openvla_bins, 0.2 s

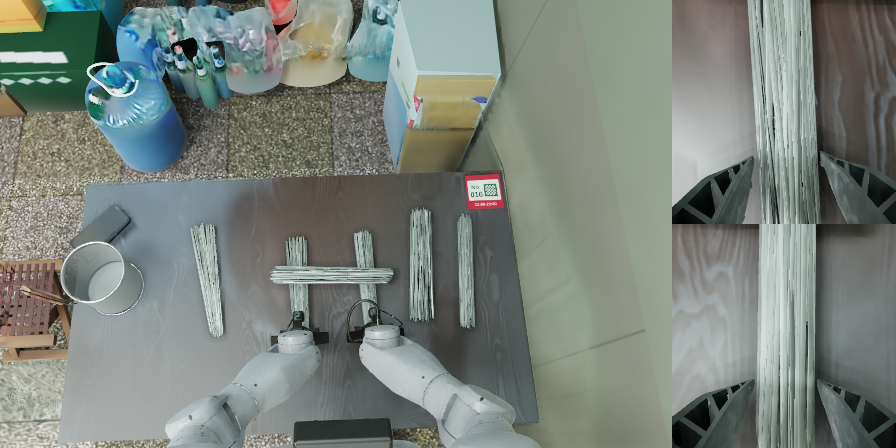R 94 274 1551, -3 0 100, 100 -7 3, 43. L -90 288 1546, -3 0 100, 100 -7 3, 46. Camera 1571, 0 -34 -94

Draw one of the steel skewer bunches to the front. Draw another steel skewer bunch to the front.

128 135 125 126 128 129 0 128 135 126 127 128 128 0
